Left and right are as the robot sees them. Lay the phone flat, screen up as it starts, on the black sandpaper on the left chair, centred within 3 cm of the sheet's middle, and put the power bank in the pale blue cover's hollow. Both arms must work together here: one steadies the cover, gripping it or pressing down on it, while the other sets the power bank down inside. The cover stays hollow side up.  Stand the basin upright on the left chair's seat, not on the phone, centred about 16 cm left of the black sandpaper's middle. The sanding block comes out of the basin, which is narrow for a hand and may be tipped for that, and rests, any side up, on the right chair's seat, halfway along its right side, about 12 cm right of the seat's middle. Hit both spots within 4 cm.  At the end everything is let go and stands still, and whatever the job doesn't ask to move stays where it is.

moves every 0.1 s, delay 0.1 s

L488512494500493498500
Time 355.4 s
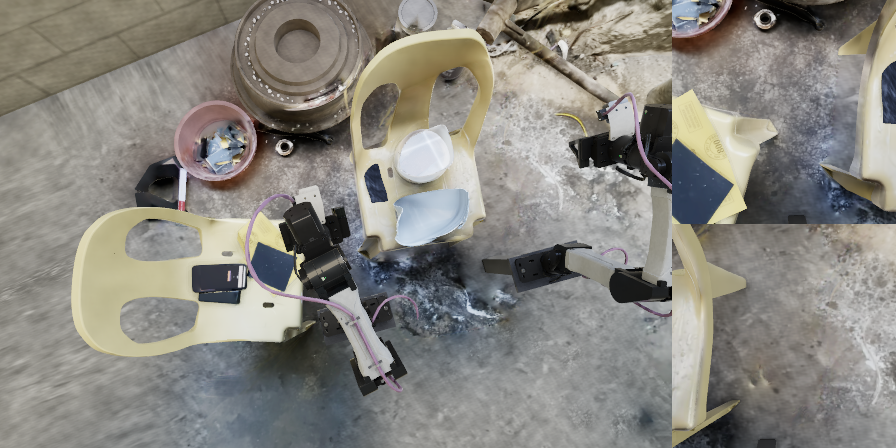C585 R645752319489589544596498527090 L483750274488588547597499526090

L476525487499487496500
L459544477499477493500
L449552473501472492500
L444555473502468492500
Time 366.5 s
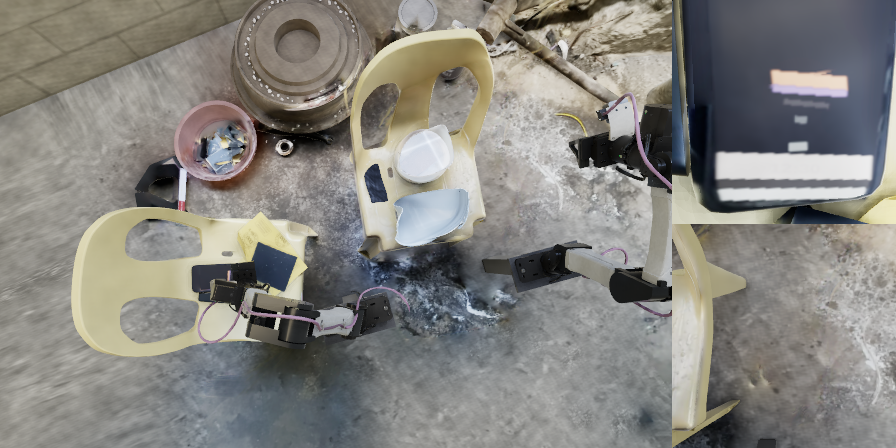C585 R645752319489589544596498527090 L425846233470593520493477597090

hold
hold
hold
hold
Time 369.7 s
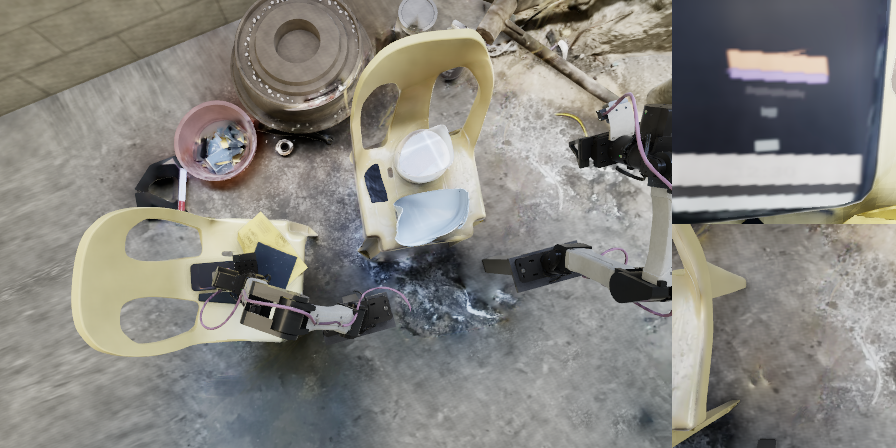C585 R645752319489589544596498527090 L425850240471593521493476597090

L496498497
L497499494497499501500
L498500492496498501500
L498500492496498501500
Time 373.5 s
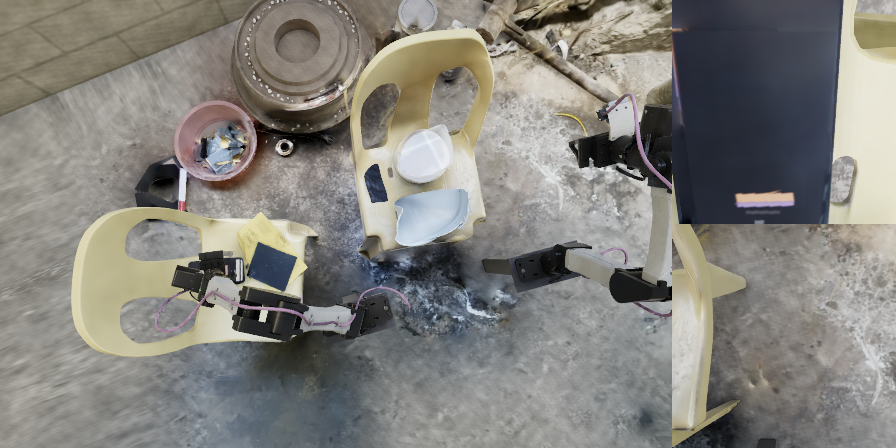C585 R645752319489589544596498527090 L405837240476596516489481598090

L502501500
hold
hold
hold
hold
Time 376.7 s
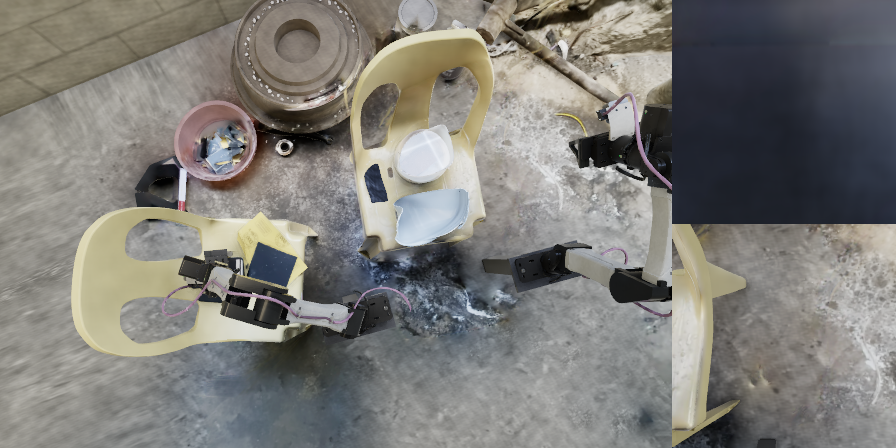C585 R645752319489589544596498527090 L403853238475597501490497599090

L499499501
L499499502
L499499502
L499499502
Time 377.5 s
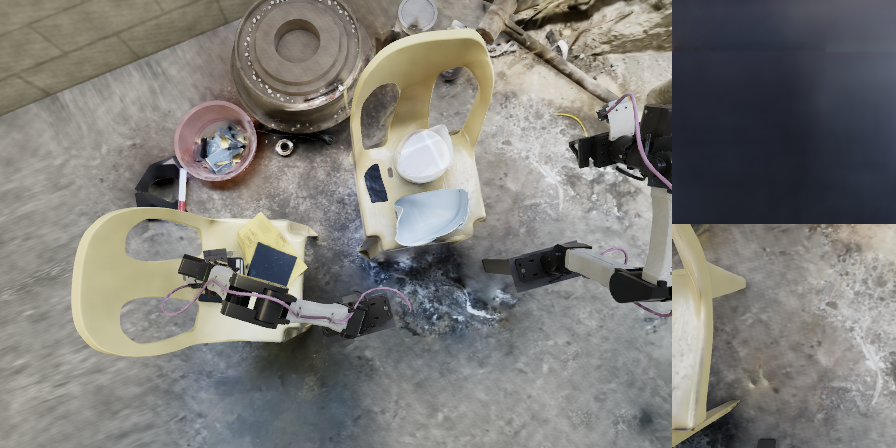C585 R645752319489589544596498527090 L403852239474597500488497599090

hold
hold
L501500500500500499480
L500500500500500500480
L500500501501500500484
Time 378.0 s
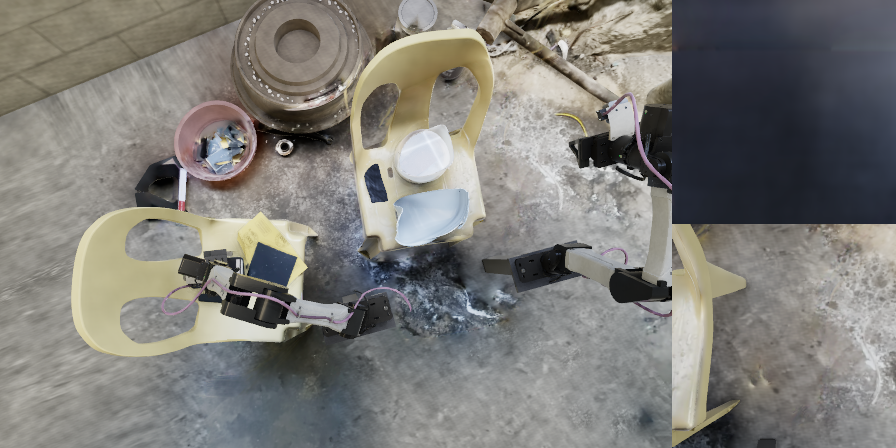C585 R645752319489589544596498527090 L403852238475597499488498599086

L500500501501500500484
L500500501501500500484
L496494502
L492488503501500502490
L489476504
L486465504501500503490
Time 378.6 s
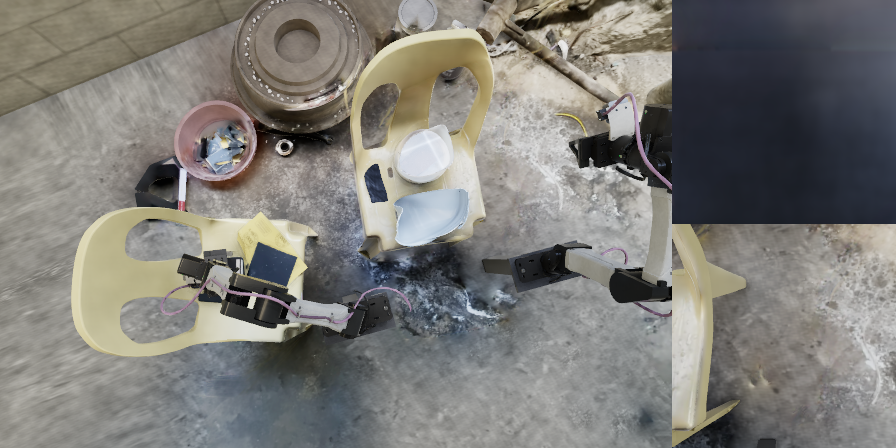C585 R645752319489589544596498527090 L404852238477597499488499599086

L489455504501500503490
L492447504502500505490
L500437503502502505490
L506430503503505505490
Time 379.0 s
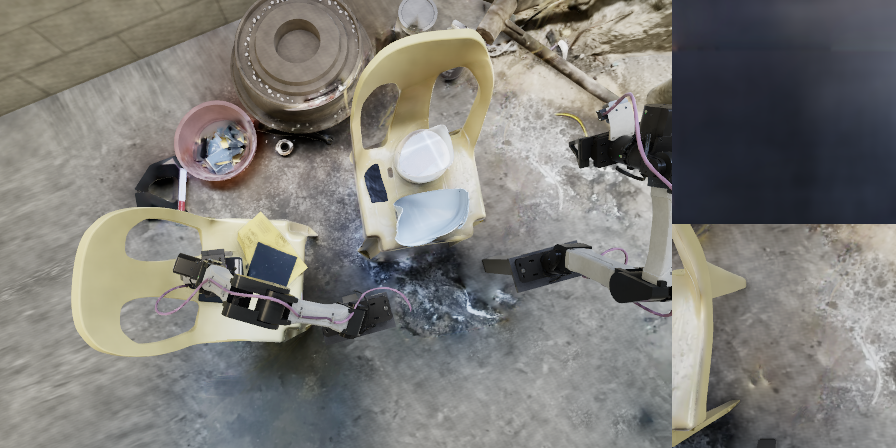C585 R645752319489589544596498527090 L403844238478598498488499599086

L520440504504513502490
L533454504504522498490
L545472504504531494490
L551483504505538492490
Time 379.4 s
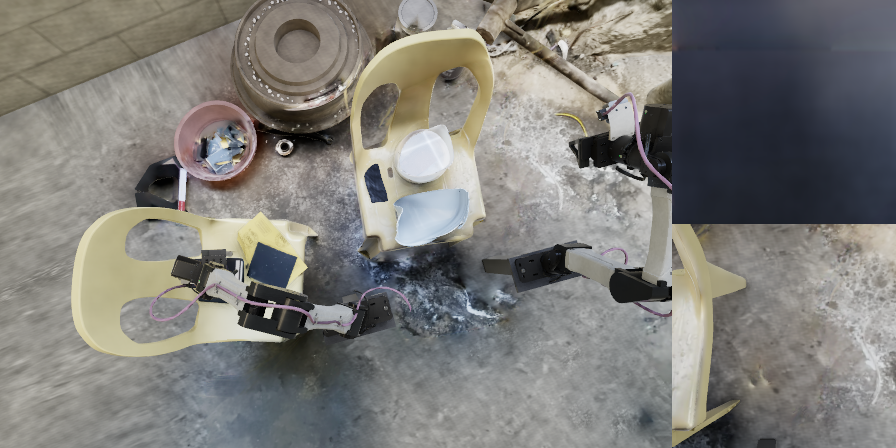C585 R645752319489589544596498527090 L411831239480598504503496600086

L553486505506542493490
L552484507507544494490
L549483507508544495490
L547484507509543495490
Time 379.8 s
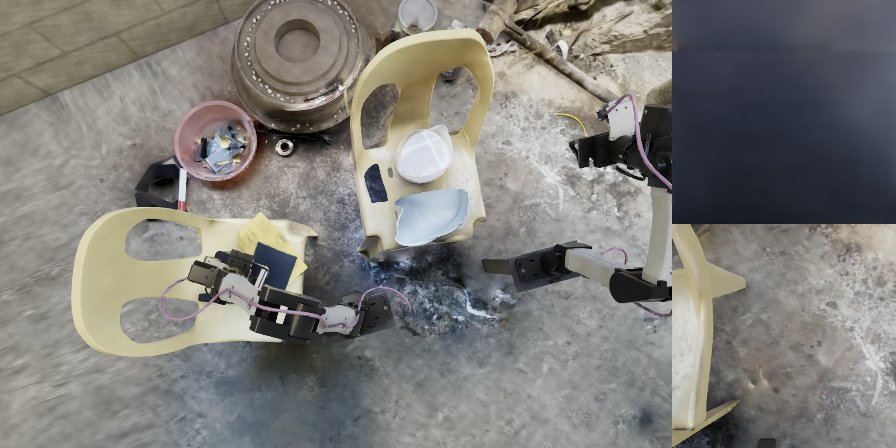C585 R645752319489589544596498527090 L429831239496599512540490591086

L543492507509538496490
L540500507508533496490
L531512507507523498490
L522521508506515500490
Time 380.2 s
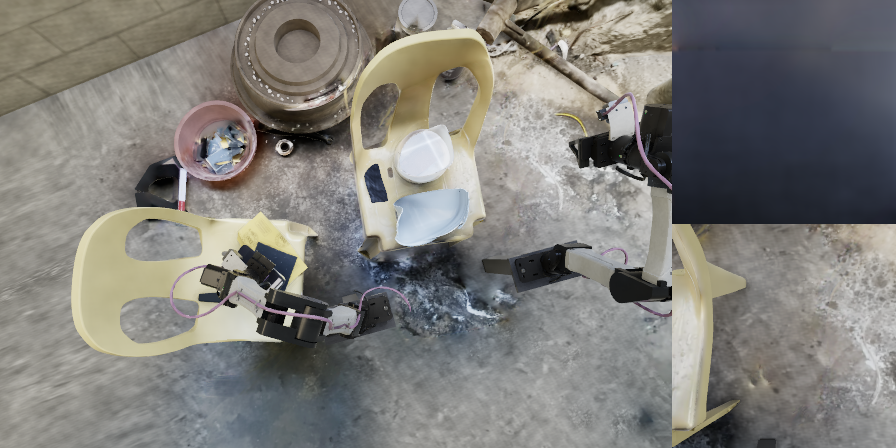C585 R645752319489589544596498527090 L441834239508598516564483575086

L511520509506509502490
L505519510505506503490
L500510509505504503490
L498502509505503503490
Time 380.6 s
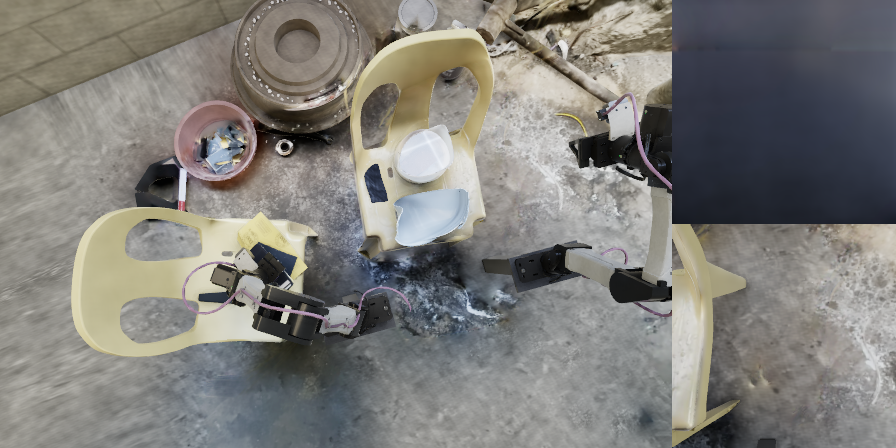C585 R645752319489589544596498527090 L445841240509598517569482570086

L499498508504502502490
L501497507504502501490
L502497506504502500490
L502497506504502500490
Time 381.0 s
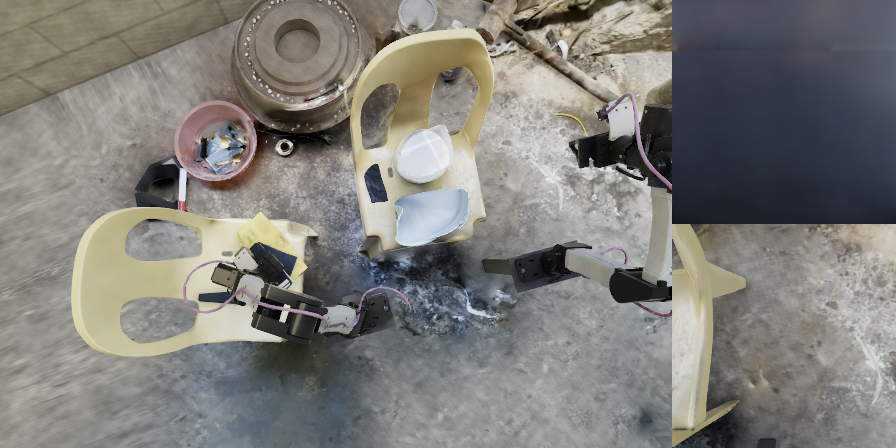C585 R645752319489589544596498527090 L444841240508598518569482570086

L503497505503502500490
L502497503
L501498502
L499497501
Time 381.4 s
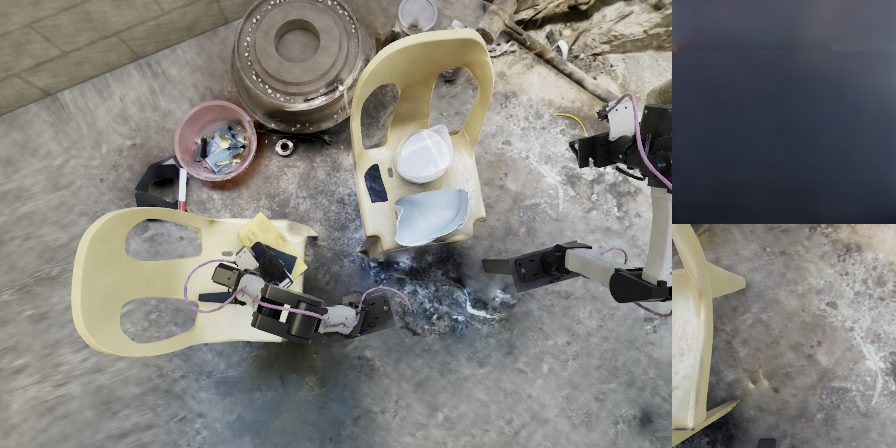C585 R645752319489589544596498527090 L445841242509598520570480568086

L499497501
L499497500
L498497500
L498497500
L498497500
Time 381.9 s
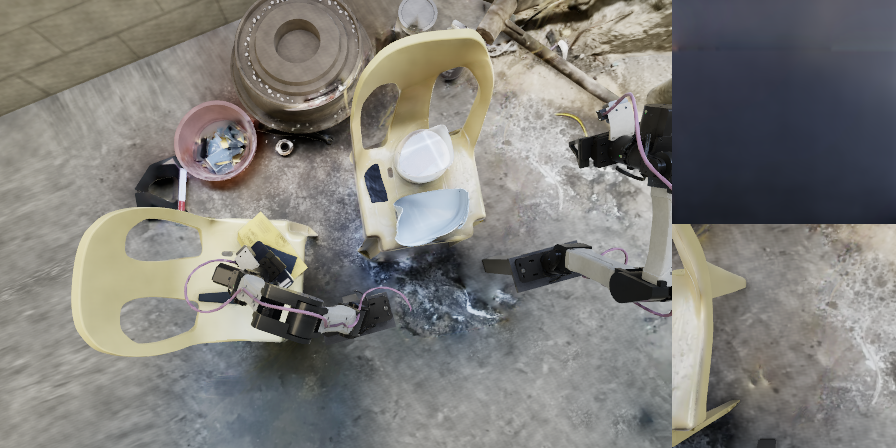C585 R645752319489589544596498527090 L445841242509598520570480568086

L499498500
hold
hold
hold
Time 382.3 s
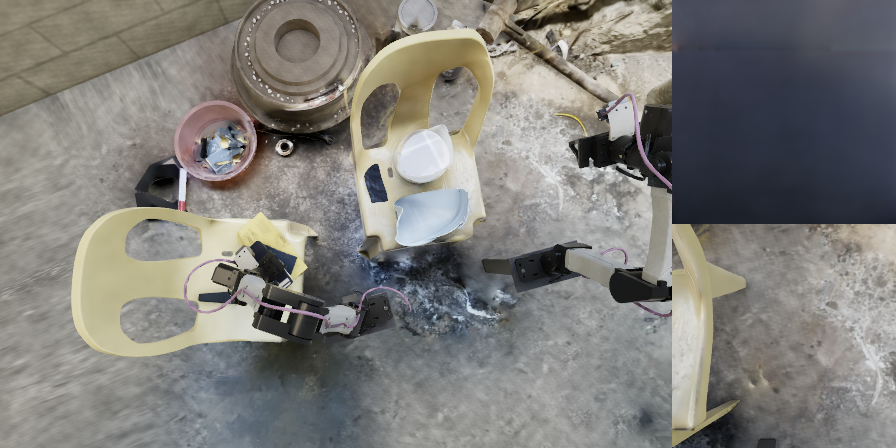C585 R645752319489589544596498527090 L444840242508598521571480568086

L502507500
L503513500
L504517500
L504519501
L504520500
L504519500
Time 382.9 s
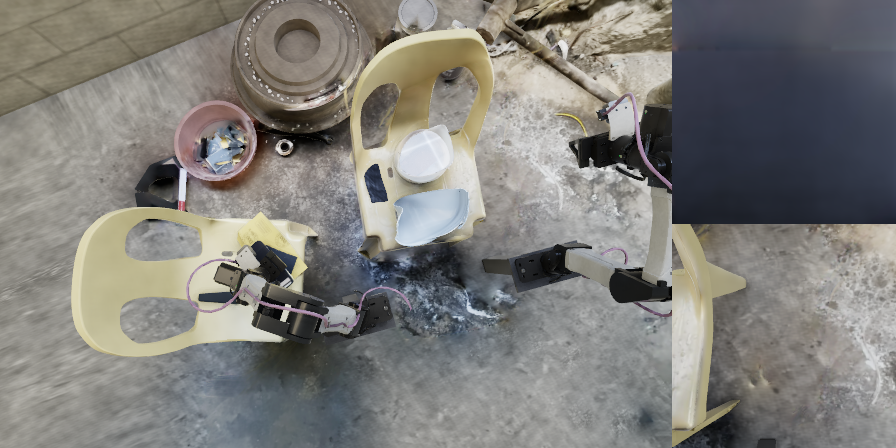C585 R645752319489589544596498527090 L445843242506598521571481567086

L504515499499499498506
L503512499
L503511499499499498514
L504511499
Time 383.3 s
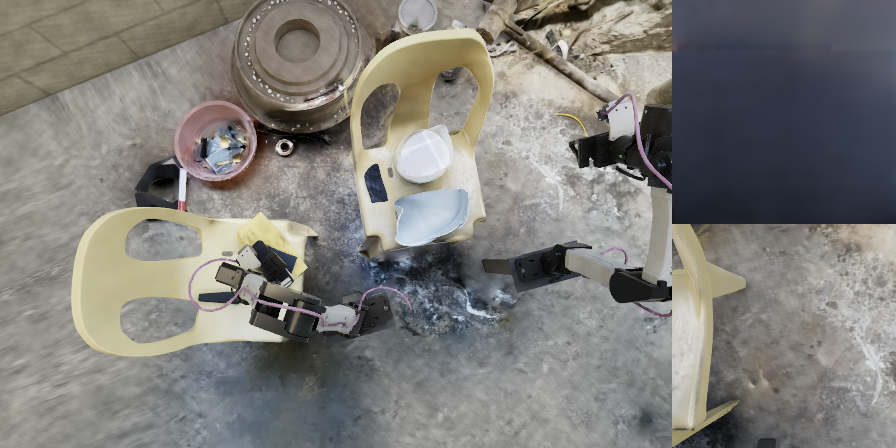C585 R645752319489589544596498527090 L445844242506598521572481567087

L505511499
L506511498499499497500
L506509498499499497500
L504506498
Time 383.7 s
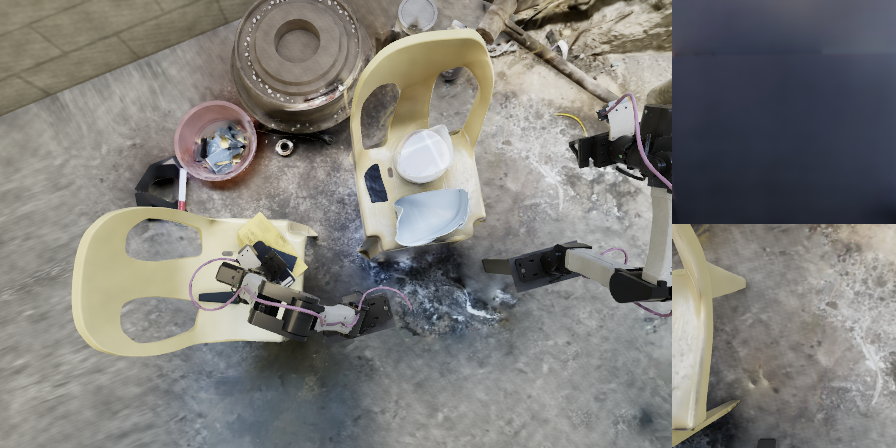C585 R645752319489589544596498527090 L445846242507598521571481567089

L503503498
L502502499
L502501499
L502501499
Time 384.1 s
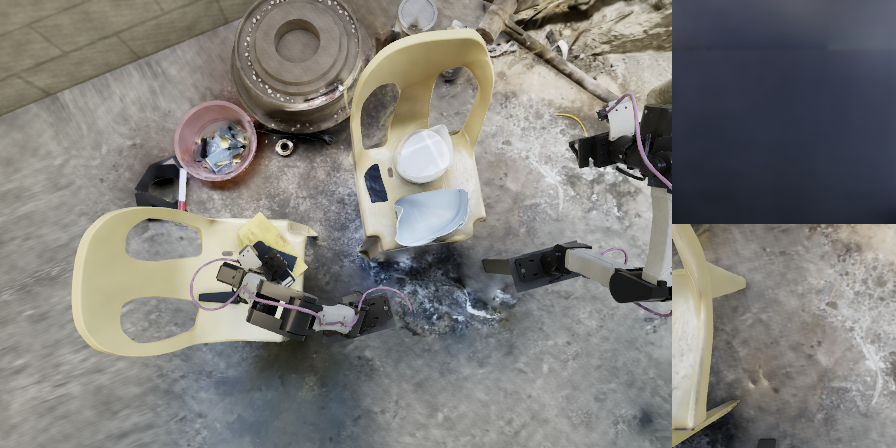C585 R645752319489589544596498527090 L446847242507598521571480568089

L502501499
L502501499
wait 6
R488511502497500501495 L496494502500500501500
R476522504495501503495 L490488505501500503500
R458539504491502504489 L486476507
R449550505489504504492 L481465509
R444555500489506503488 L475458500501492506500
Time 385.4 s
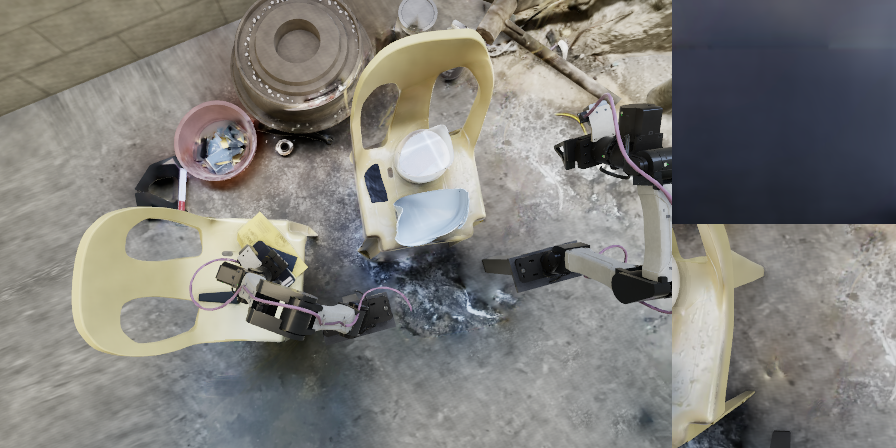C585 R633762318485592535595504531078 L445845243509598520570480568089

R445554497490508503492 L470456490500484511500
R448553489492510502488 L466453474499473515489
R450552485493511501492 L461451461497464517489
R453553477494511499488 L457449453495458519487
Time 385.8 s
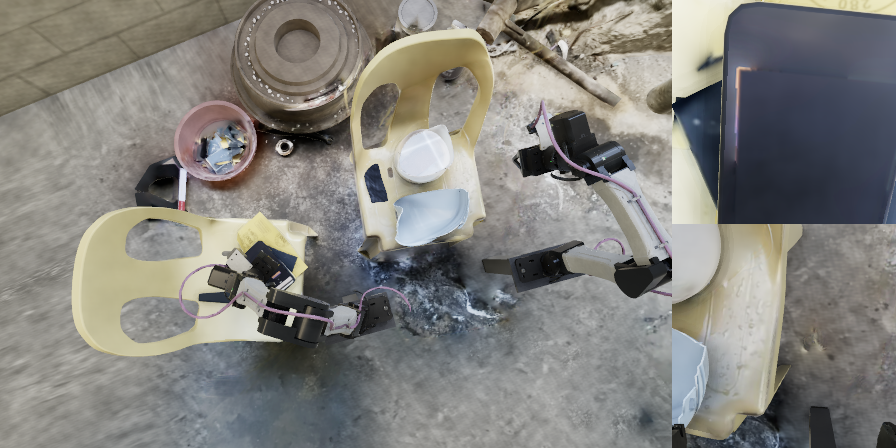C585 R614780312485596522595508529063 L438833238495598521557485581079

R456553473494511498491 L453448451494455521493
R462554466495511496487 L454457455494458520490
R467554462496512496492 L454466458495462519493
R477543469499511496493 L452490469496472515492
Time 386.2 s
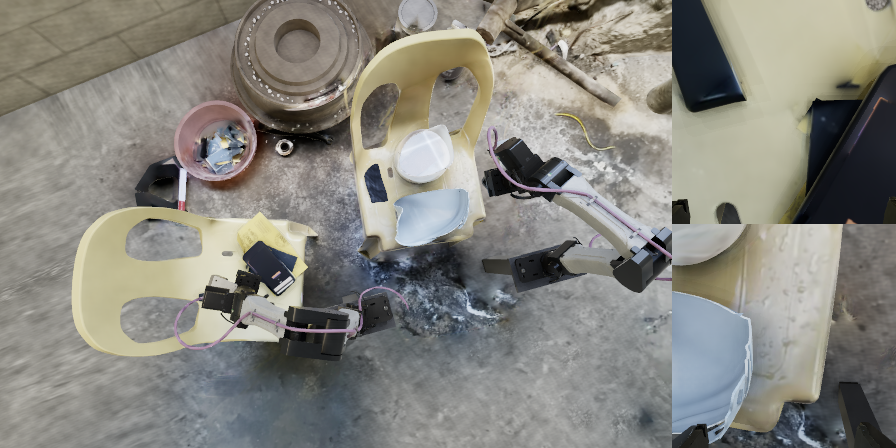C585 R600798299491599514596506526048 L428823225476597510522495598066

R485532478501511497500 L448506478497480514500
R493516493502509499500 L450513486498488512500
R499508501503507499500 L458512491498493511500
R502504503502505498500 L465497493498496512500
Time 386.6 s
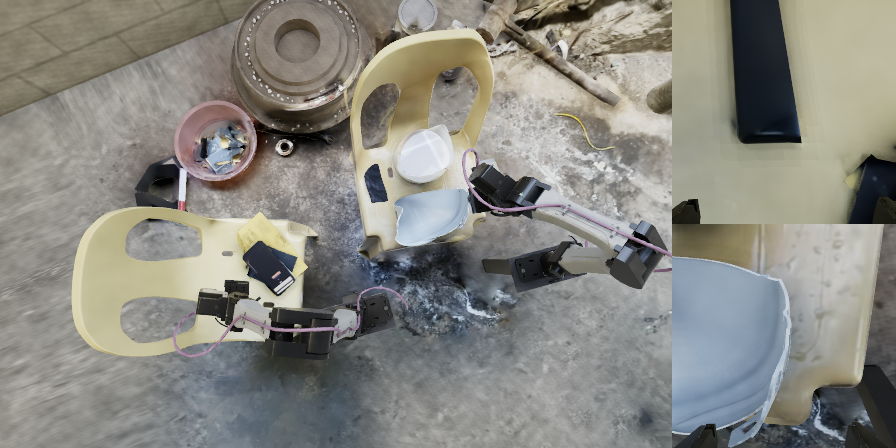C585 R596805292492599514598505520045 L422832220474597504507497600062

R504504502501504497500 L467486495498497513500
R505504501501502497500 L470483495498498512500
R505504500501502497500 L474483495498498510500
R505503500 L477485495498498509500
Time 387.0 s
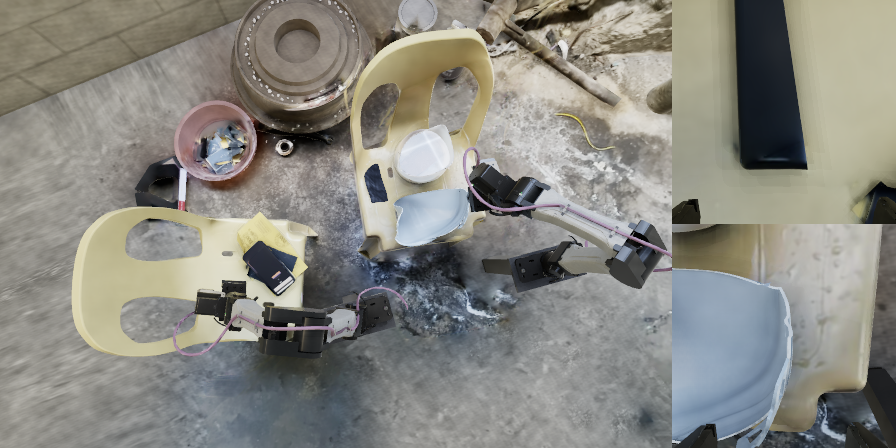C585 R596805293493599515598504517045 L419832221471596504507498600062

R504503499 L478485495498498509500
R502502499 L482487495498498508500
L488491497499499505500
L493493498500499503500
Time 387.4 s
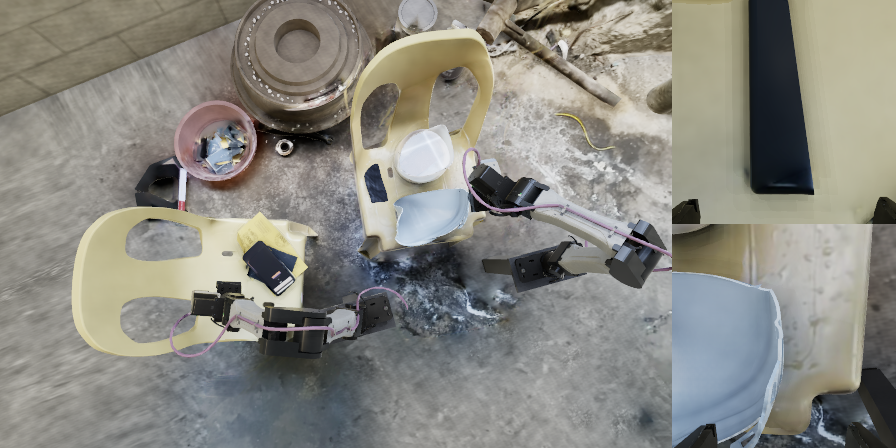C585 R596806293495599516599503517045 L414830219465594502505500600062

L496495500
L498496500
L500497501
L500497501
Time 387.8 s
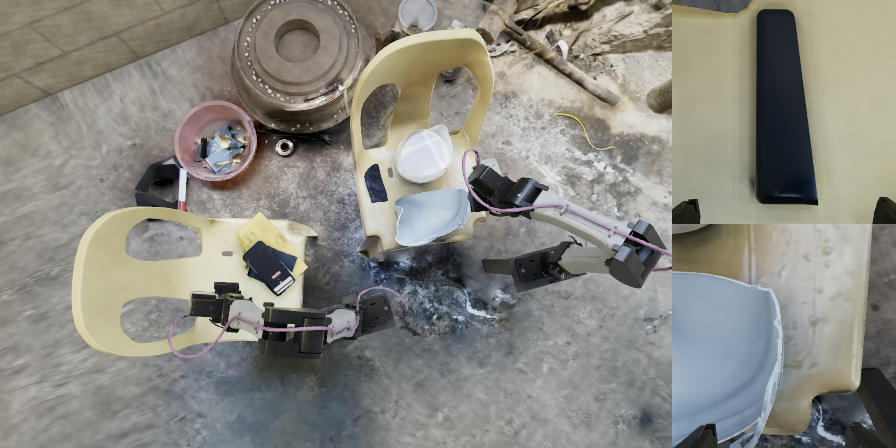C585 R596806293495599516599503517045 L413829219464593502505500600062

L500497501
L500498501
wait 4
R499510501 L497512500
R498520503499499501500 L494523500
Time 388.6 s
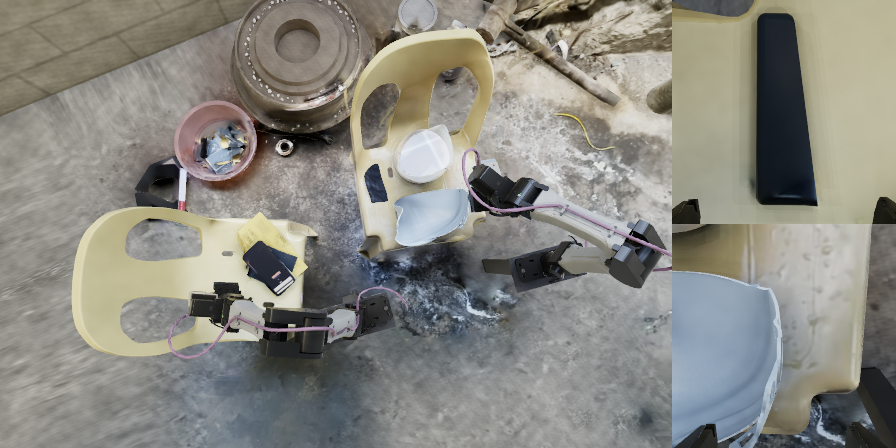C585 R597806293495599516599502517045 L413828219463593502505500600062

R496535506500498502493 L488542499500500500493
R492542510501498504493 L485559498500500498493
R489535511502498505493 L488558497500500498495
R486525513503498507500 L489547498
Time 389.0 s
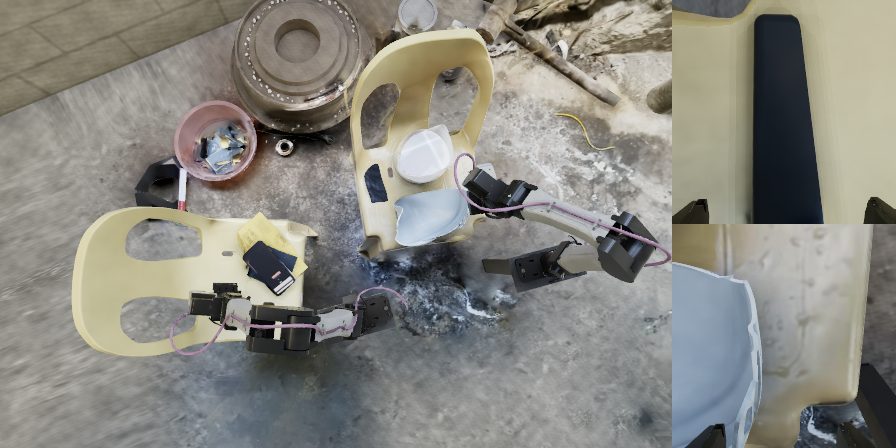C585 R599820292499599513598499517038 L410842218466594502504500600055

R484515513503498507495 L491530500
R486512512502498507500 L491522501500501503500
R489512510501499505495 L496519500
R491512508501499504500 L500520500
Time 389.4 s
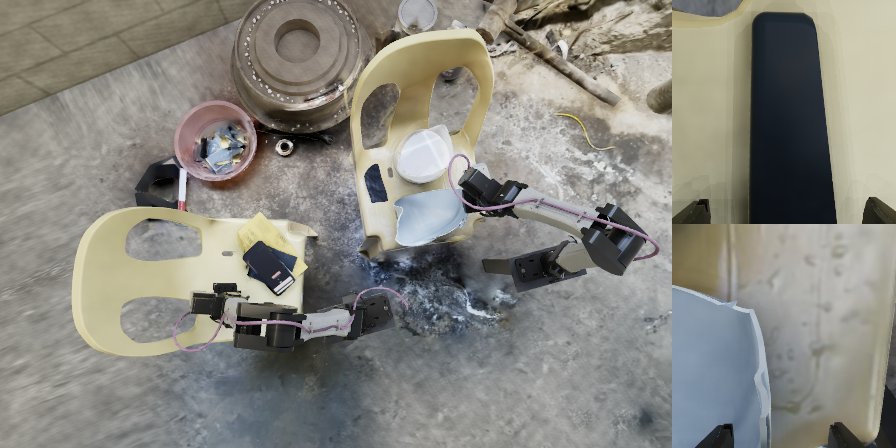C585 R596825294496599515598502518032 L407847218463593502503500600054

R492508506501499504500 L502518505
R493504505501499504500 L504517509
R494500504500499503500 L504515514
R495499503500499503500 L504515516
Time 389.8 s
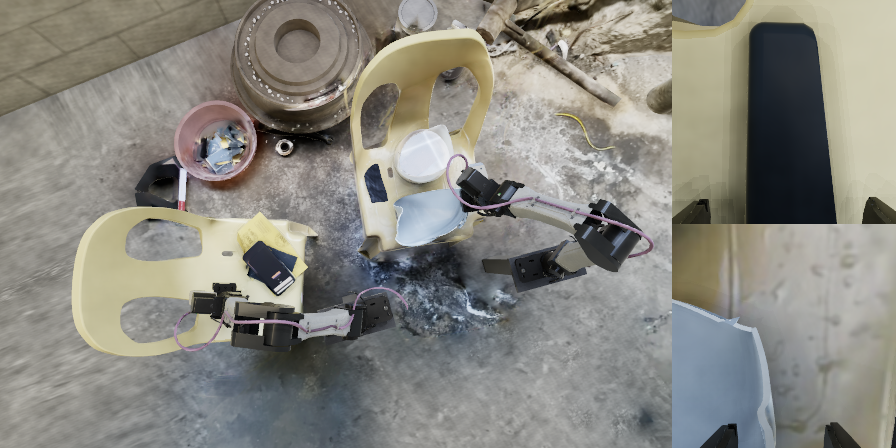C585 R596827295495599516598502518030 L406849219461592502503499600054

R496500503 L505515513
R496499503 L506515506499500497500
R496499503 L506515501498499497500
R497500502 L506515500498500497500
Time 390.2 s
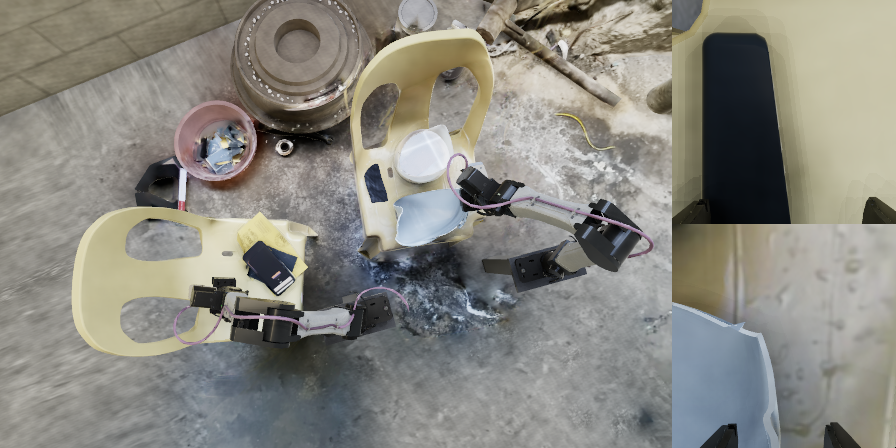C585 R595827296493599515598504518030 L406849223461592503504498600054

R497500501 L506515500498500497500
R498500501 L507515500499500497500
L507513501499500497500
L508513501500501497500
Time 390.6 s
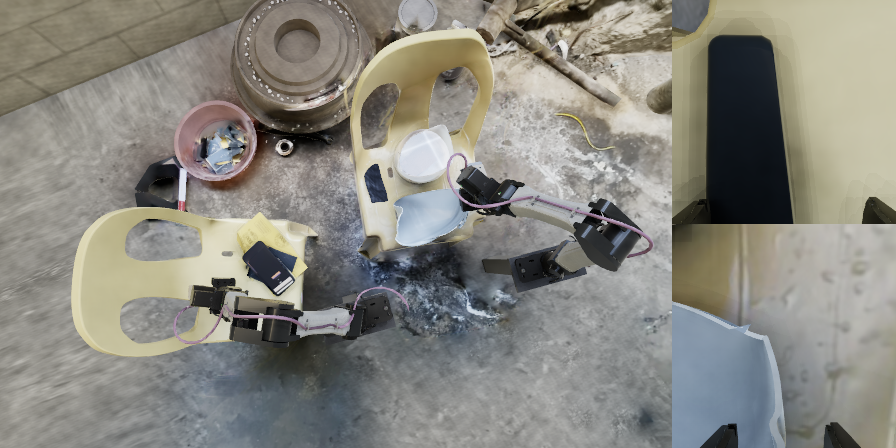C585 R595827296493599515598505519030 L405849222461592501503501600054

L507512501500501497500
L508512501501501497500
L508512501501501496500
L507512501501501497500
L508512501501501497500
L508512501501501497500
L508512501501501496500
L508512501501501496500
L505501501501501497500
L503490500501501497500
L501484500501501497500
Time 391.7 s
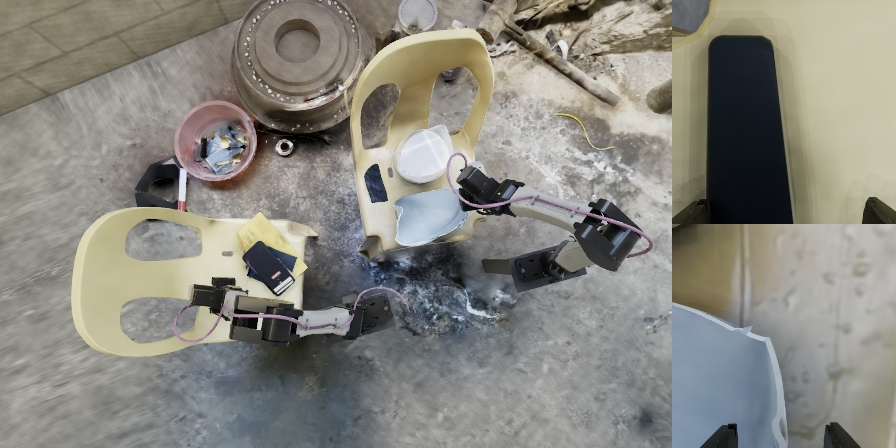C585 R595827296492599515598505519030 L406849222461592500503501600054

L500477500501501497500
L499476501
L498476502
L498480502
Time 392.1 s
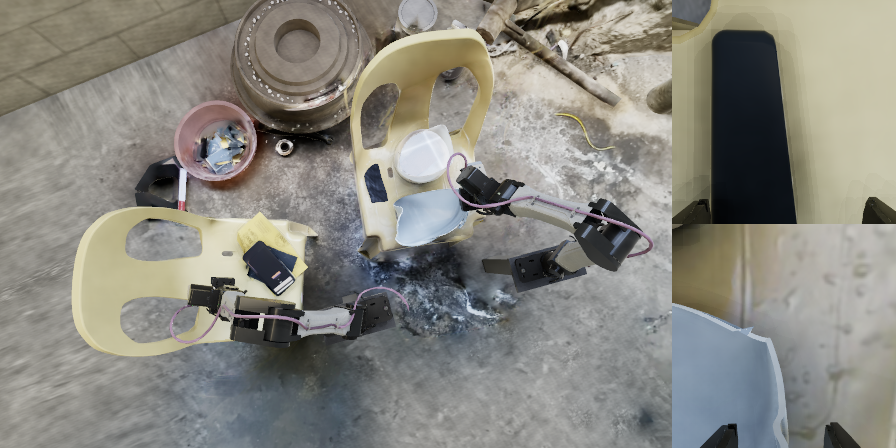C585 R594827296492599515598505519030 L406847222464593500503501600054

L499484502
L502487497501501501520
L505489492501501502520
L505496492501501502513
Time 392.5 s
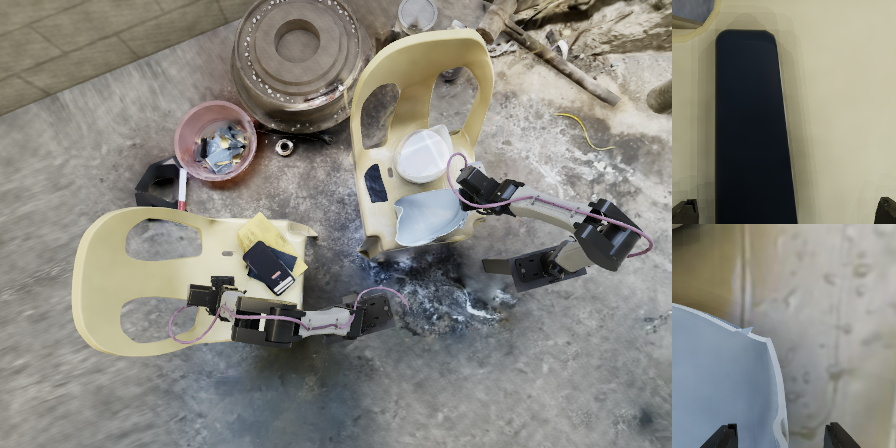C585 R594827296492599515598505519030 L407846222465594500504501600073

L504503492
L499506496501502502500
L499511498501502502500
L502515499
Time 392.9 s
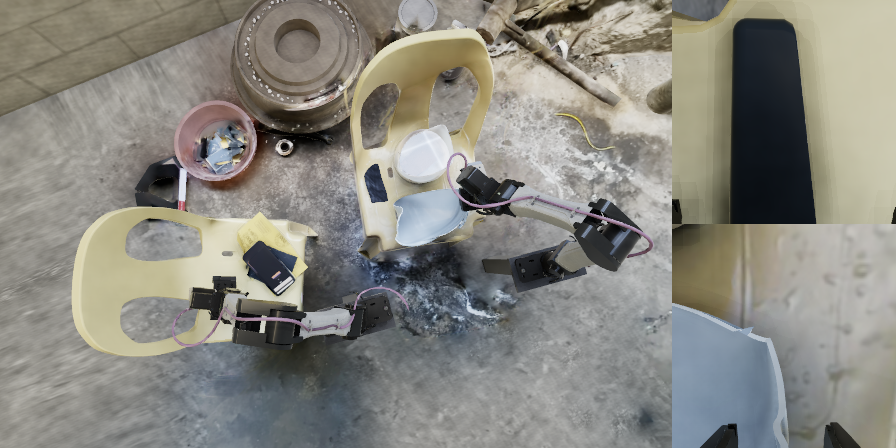C585 R594827296492599515598505519030 L407848220463593500503501600075

L503516498
L503509498
L502504498
L503501498
